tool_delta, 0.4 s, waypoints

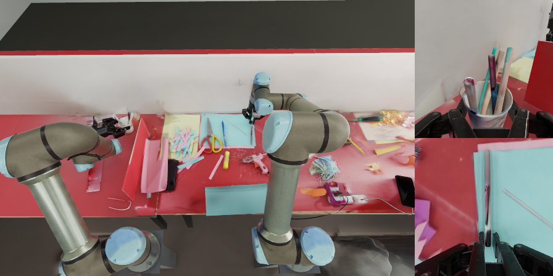R 246 1015 748, -1 100 -3, -99 0 11, 16. L -461 983 709, 67 40 62, 68 0 -73, 67. Camera 1041, -1 85 53, 100 1 0

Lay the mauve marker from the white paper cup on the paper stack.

R532516441498494490499 L500500500500500500460
